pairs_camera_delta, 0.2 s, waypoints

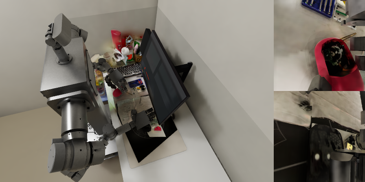R 43 179 1014, -6 2 100, -99 -9 -6, 84, tips -60 -46 148, -84 -142 146, -60 -160 144, -6 -90 64. L -149 -15 1134, -5 63 78, 90 36 -24, 48, tips -57 82 129, -68 144 127, -40 155 127, -11 105 32. Camera 973, 0 -57 -82

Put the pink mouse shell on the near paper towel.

R: position x=+0 y=+0 z=+0 rotation rx=-0.5 ry=+0.3 rz=+0.2 grip=+3 thumb thumb_x=+0 thumb_y=+0 thumb_z=+0 index index_x=+0 index_y=+0 index_z=+0 middle middle_x=+0 middle_y=+0 middle_z=+0 ring ring_x=+0 ring_y=+0 ring_z=+0 | L: position x=+0 y=-5 z=-7 rotation rx=+0.2 ry=-0.3 rz=+0.1 grip=-1 index index_x=+0 index_y=+0 index_z=+0 middle middle_x=+0 middle_y=+0 middle_z=+0
